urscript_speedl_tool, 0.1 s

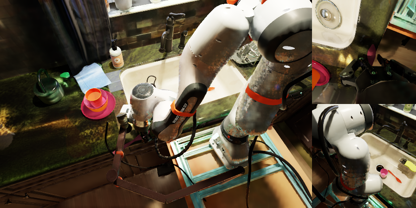R -75 812 333, -9 99 -5, 55 1 -84, 51. Camera 825, 0 84 54, 100 0 0

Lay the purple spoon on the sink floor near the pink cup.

speedl(in_tool([0.001, 0.001, 0.010, 0.00, 0.00, 0.00]), a=5)
rq_move(111)
